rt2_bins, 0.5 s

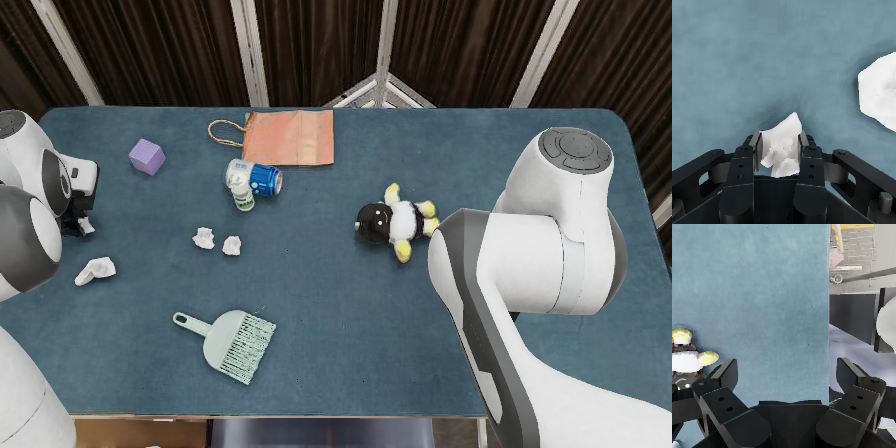R 322 -261 304, -4 0 -100, -100 2 4, 85. L 539 498 33, 0 2 -100, -100 -7 0, 30. Camera 12 -42 1079, 46 1 -89, 4 -100 1

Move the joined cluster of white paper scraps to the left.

0 128 128 128 128 128 128 0 128 128 124 129 128 128 59
